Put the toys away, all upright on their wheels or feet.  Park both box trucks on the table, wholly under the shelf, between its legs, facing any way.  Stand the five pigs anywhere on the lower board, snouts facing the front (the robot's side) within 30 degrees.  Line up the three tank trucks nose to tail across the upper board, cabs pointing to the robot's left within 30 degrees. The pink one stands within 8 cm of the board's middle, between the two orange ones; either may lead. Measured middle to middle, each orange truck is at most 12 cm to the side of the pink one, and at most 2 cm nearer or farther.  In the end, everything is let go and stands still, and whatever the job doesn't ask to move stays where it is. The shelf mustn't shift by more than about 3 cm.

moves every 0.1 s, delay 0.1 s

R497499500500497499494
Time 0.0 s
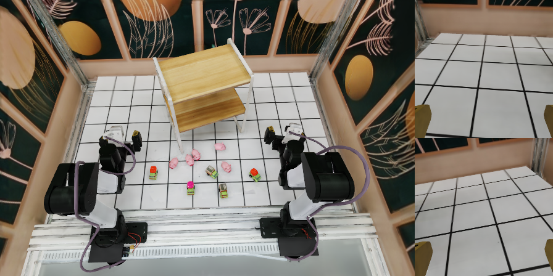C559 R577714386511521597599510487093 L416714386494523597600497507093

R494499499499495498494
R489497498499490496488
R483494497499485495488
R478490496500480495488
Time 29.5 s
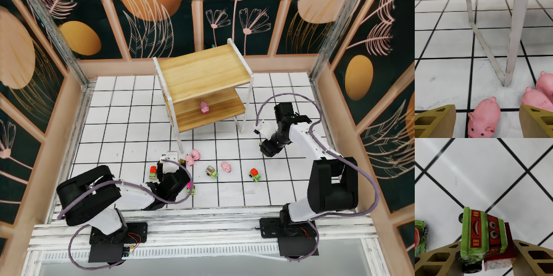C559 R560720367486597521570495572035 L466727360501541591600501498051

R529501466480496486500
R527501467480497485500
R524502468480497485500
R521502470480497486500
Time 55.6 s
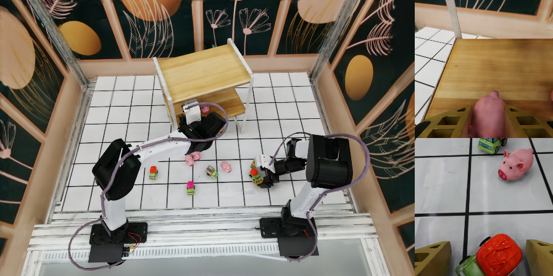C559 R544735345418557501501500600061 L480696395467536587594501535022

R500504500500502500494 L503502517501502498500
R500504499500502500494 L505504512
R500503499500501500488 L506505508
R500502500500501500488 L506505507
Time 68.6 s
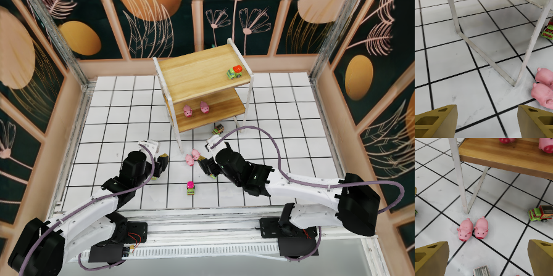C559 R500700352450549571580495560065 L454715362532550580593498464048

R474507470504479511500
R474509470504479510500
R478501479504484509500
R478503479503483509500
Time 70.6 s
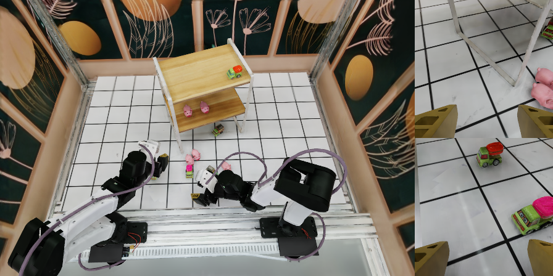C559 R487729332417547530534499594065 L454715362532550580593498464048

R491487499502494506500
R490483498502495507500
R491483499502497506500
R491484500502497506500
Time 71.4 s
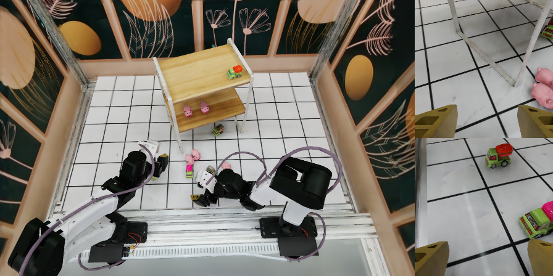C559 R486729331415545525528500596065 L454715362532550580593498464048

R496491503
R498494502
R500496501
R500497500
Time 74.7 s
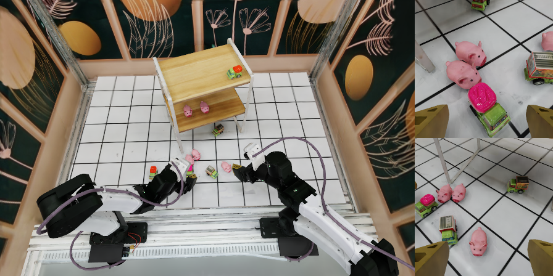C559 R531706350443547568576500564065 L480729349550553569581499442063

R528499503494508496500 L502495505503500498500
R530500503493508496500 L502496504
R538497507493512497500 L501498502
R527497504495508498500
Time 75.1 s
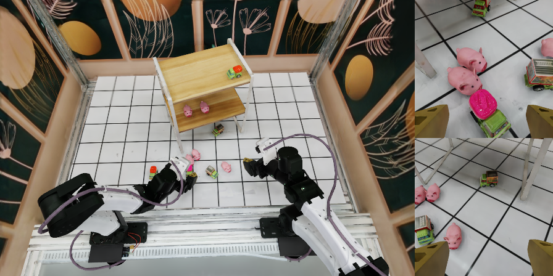C559 R543703353454550574585500553065 L481728350551550570581499442063

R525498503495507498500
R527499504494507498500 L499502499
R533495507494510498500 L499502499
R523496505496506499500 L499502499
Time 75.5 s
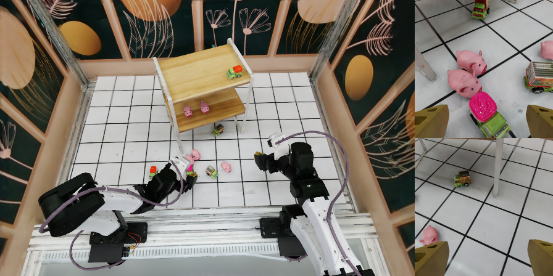C559 R552701356463551578590500543065 L481727350551550570581499442063

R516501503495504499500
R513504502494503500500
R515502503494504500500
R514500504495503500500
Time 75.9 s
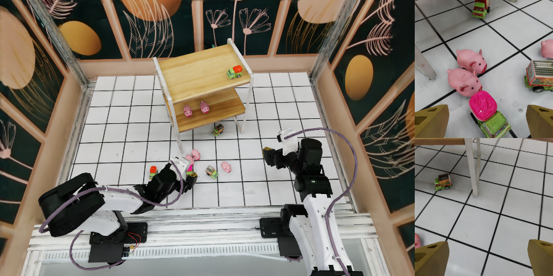C559 R561698359473552581595499532065 L481728350551550570581499442063

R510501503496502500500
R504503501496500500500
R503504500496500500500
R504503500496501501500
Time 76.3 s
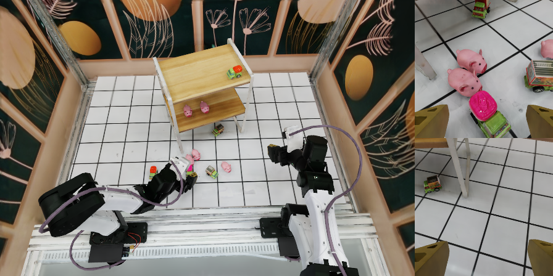C559 R565697360476553581596499529065 L481728350551550570581499442063

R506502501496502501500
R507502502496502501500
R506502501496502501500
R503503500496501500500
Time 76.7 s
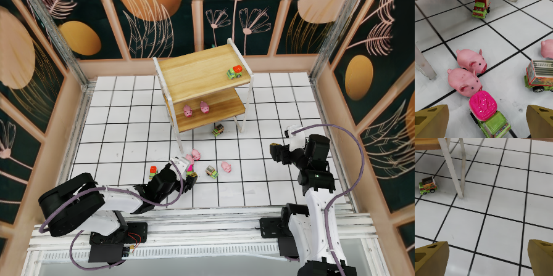C559 R567696361479554582597499526065 L481728350551550570581499442063

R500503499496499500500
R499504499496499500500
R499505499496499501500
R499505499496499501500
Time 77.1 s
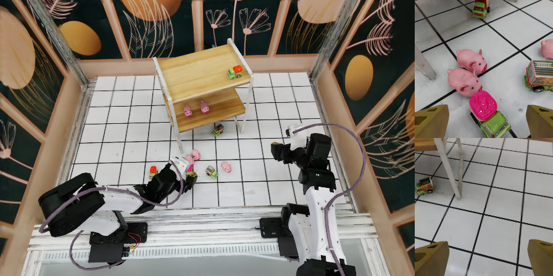C559 R568696361479554582597499525065 L481728350551550570581499442063

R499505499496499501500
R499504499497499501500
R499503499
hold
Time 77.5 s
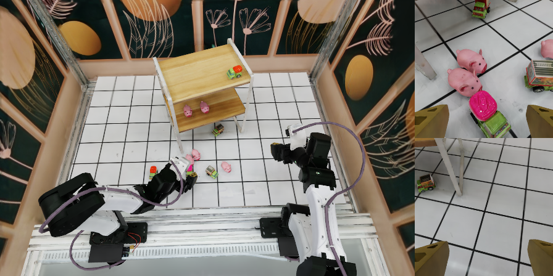C559 R568697361479556580597500526065 L481728350551550570581499442063

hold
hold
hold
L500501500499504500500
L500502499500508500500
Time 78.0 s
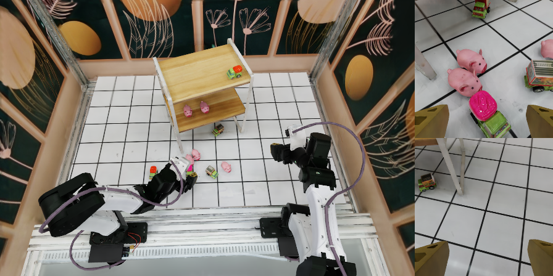C559 R568697361478556580597501526065 L481728350551550570581499442063

L503509503500510501500
L509514506501512500500
L515514509502510498500
L518509511504507495500
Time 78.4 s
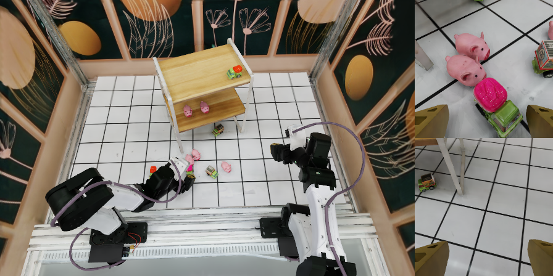C559 R568697361478556580597501526065 L479735351552556564578500437063

L519500510507505493500
L517495510507503492500
L512495507505502495500
L508495505503501497500
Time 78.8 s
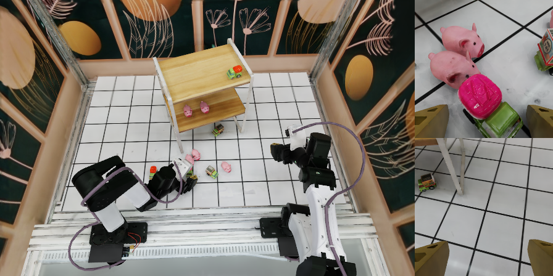C559 R568697361478556580597501526065 L482739353556553563575499434063

L506496503502501498500
L506496503
L506496503501501498494
L506496503501501498494
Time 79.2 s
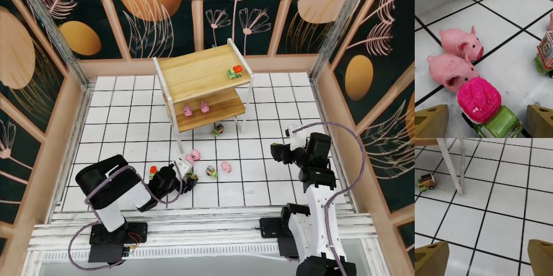C559 R568697361478556580597501526065 L482739353557552564575499434062

L506496503501501498488
L505496503501501498488
L504496502501501498488
L503496502501500499488
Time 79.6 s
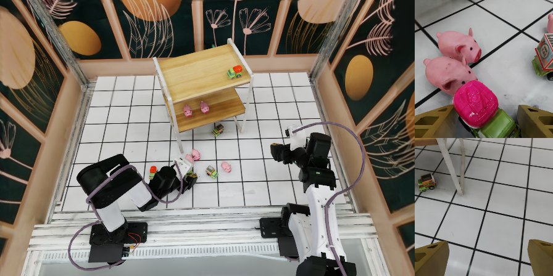C559 R568697361478556580597501526065 L483739353558552563574499433048

L502496502501500499488
L501496502501500499494
L500498502501500499494
L500498501501499499494
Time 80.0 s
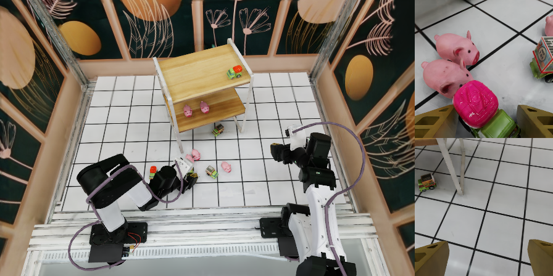C559 R568697361478556580597501526065 L484739353558551563574498433047

L500498501501499500504
L500490501
L500482500
L499467499501502500500
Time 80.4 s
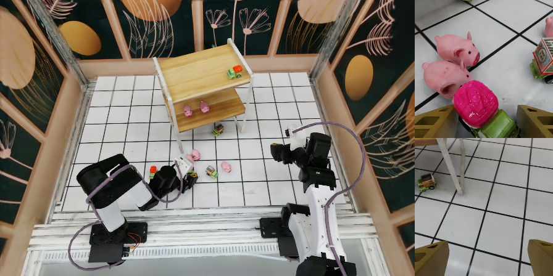C559 R568697361478556580597501526065 L484738353559551563574498433047

L498457498500504500500
L484468504499508502500
L472486510496512505500
L465505511494516508500
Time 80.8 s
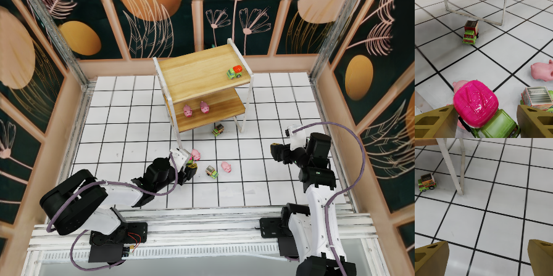C559 R568697361478556580597501526065 L483720358563542566573498431047

L469512508494520508500
L475507506496523504500
L477503507498524502500
L487505501497522501500
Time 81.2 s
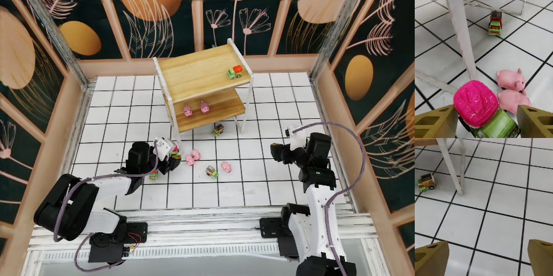C559 R568697361478556580597501526065 L468721367565547560567500426047

L488507499496522500500
L485507501496522500500
L476507507496521499500
L483506501496518499500
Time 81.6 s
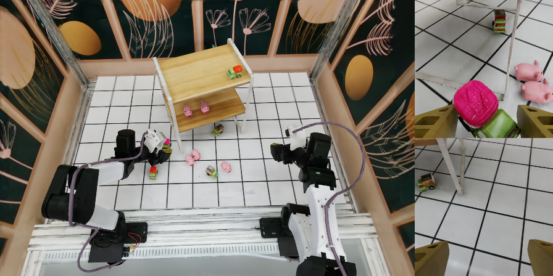C559 R568697361478556580597501526065 L460721374573547550556502417047

L485507497495519498500
L484507496493520498500
L479507502493520497500
L484506496493516497500
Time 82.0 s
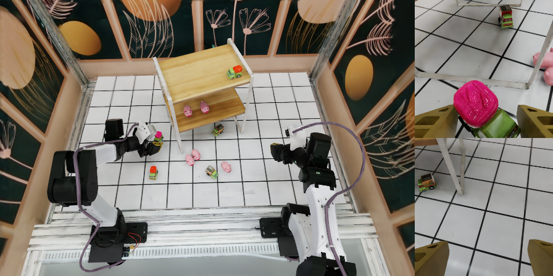C559 R568697361478556580597501526065 L453721381577547543546505411047

L492509487491515496500
L496510482490514495500
L495510487489512495500
L494508488490510494500
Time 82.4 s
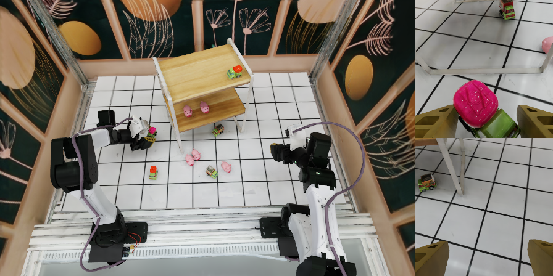C559 R568697361478556580597501526065 L445722388581548534535508407047

L498505486490509494500
L502503482490507494500
L506505481489505493500
L508507481489504493500
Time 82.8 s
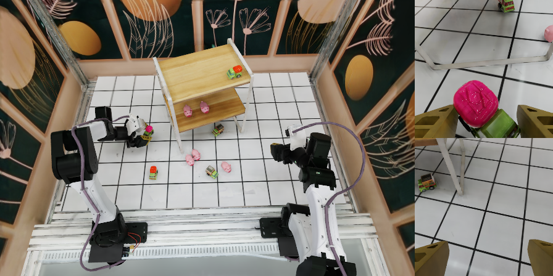C559 R568697361478556580597501526065 L442724389582549529529509405047

L508509483489503493500
L508510485489502493500
L508508485490502493500
L508505486491502493500
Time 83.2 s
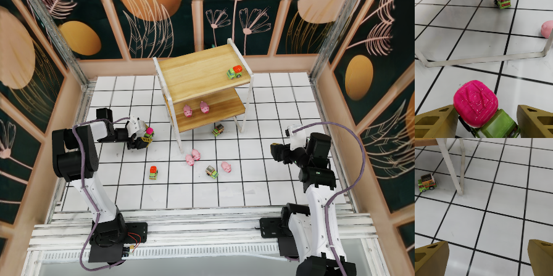C559 R568697361478556580597501526065 L442726389583549527527507404047

L508503486491502494500
L508501486492502494500
L508501487492501494500
L508501487492501494500
L508501486491501494500
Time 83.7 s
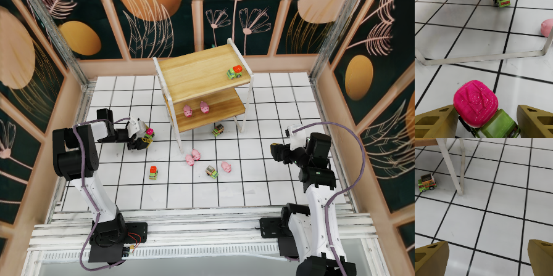C559 R568697361478556580597501526065 L442727388583549527527506404047

L507502487492501494500
L505503487492501495500
L504504489492500497500
L502503491494500498500
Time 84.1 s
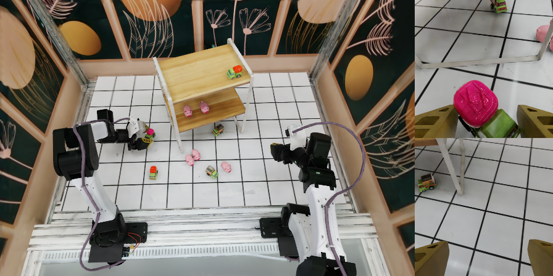C559 R568697361478556580597501526065 L443726387585546525527503404047

L501502494496500499500
L501501496
L500501498
hold
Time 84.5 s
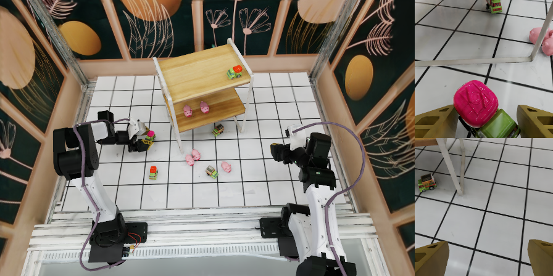C559 R568697361478556580597501526065 L444727385586546523526498404047

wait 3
L503509501
L506518501500500502500
L508525503
L509527506503501503500
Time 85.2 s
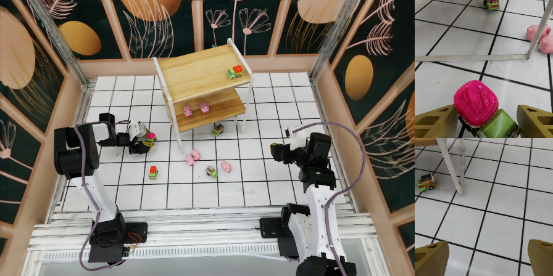C559 R568697361478556580597501526065 L444729384586546522527495404047

L504522510505500503500
L500518511506499504500
L498510511506499504500
L498505510506499504500
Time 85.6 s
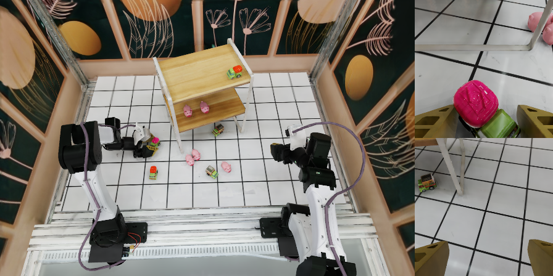C559 R568697361478556580597501526065 L447737383587546519525492404047

L498503510506500504500
L498503508505500504500
L499503508505500504500
L498503508505500504500
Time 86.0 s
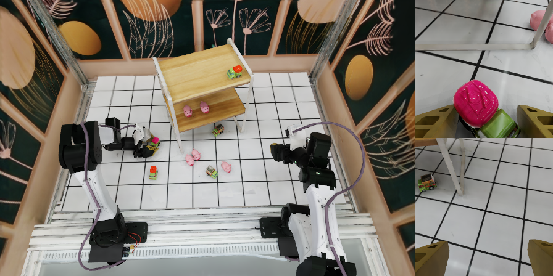C559 R568697361478556580597501526065 L447737383587546520526493404047

L499503507504500503518
L499502505503499502518
L499501504502499502512
L499501502
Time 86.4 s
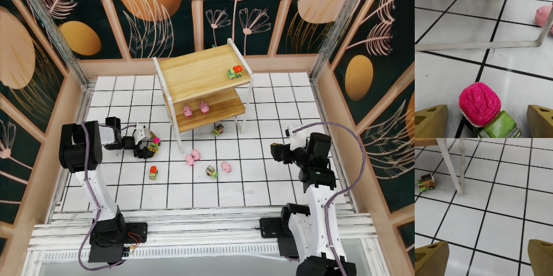C559 R568697361478556580597501526065 L447738385585547522526498403064

hold
hold
L500500498
hold
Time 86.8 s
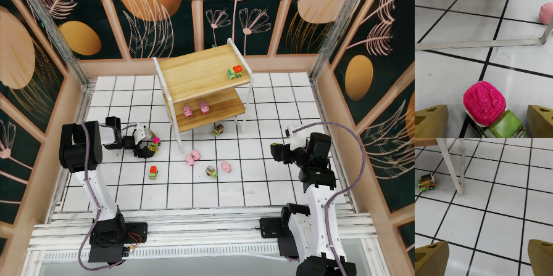C559 R568697361478556580597501526065 L446738386585548523526499404064

L500490499
L500481500
L500474501501495499500
L500467501501489499500
L500465502502483499500
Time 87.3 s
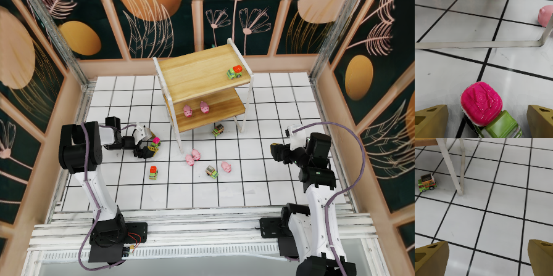C559 R568697361478556580597501526065 L447738385585548523528497404064

L499468508503480500500
L498472514504477500500
L496474517505474500500
L495474518506472500500
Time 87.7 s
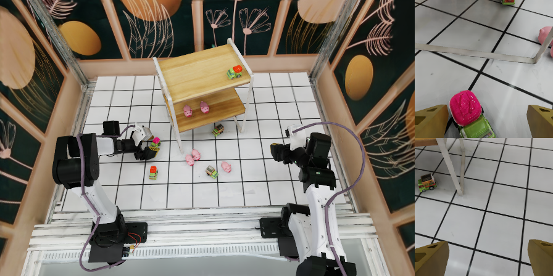C559 R568697361478556580597501526065 L447732382580549534543493410064

L494472519508471500500
L492471521509470500500
L491471521510469500500
L490473520510468500500
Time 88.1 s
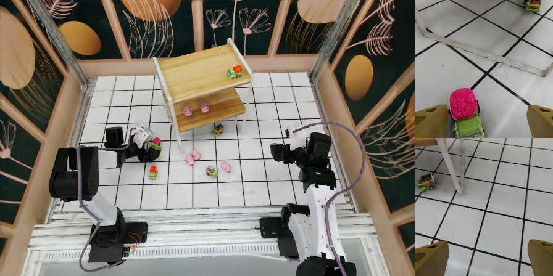C559 R568697361478556580597501526065 L448730381567552554566492425064

L490474520510467500500
L489474519511467500500
L487473519511466500500
L486473518512465500500
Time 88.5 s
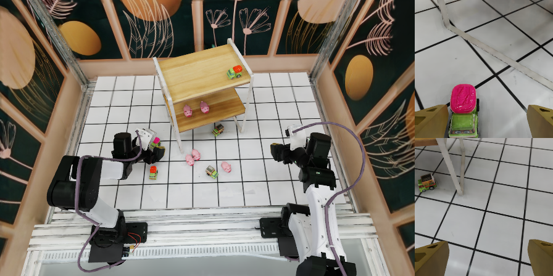C559 R568697361478556580597501526065 L449730380550554568583493445064

L485472517512464500500
L484472516512464499500
L482471515513463499500
L482471514513463499500
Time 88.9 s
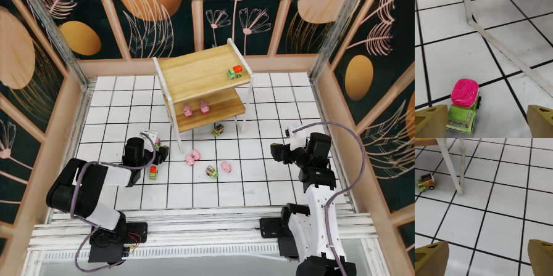C559 R568697361478556580597501526065 L449730380529555579595497468064

L482471511513463499500
L482472510512462498500
L482473510511462498500
L483477511510462499500
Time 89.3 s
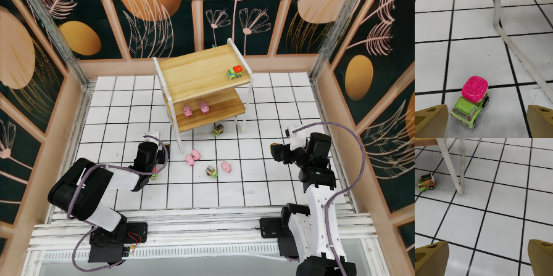C559 R568697361478556580597501526065 L449728380505551586600500494064

L483482509508463500500
L481492507506466501500
L480496505505471502500
L482496505505477502500
